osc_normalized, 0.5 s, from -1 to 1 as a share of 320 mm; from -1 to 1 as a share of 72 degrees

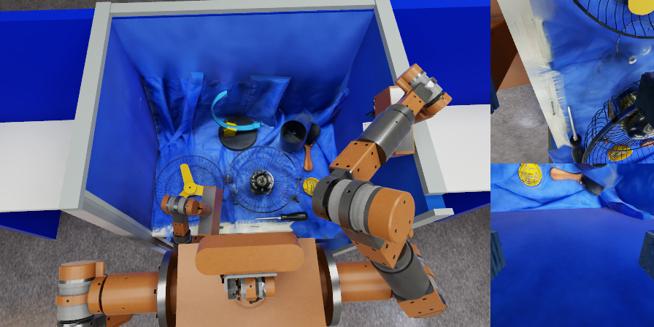R 383 -370 476, 30 -2 -95, 95 1 30, 88. L 253 81 124, 14 -21 -97, 97 -14 17, 88. Camera -2 7 1238, 37 -2 -93, -5 -100 0

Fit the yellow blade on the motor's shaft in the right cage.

[0.000, 0.000, 0.000, 0.000, 0.000, 0.000, -1.00, 0.294, 0.257, -0.056, 0.336, 0.132, 0.240, -1.00]
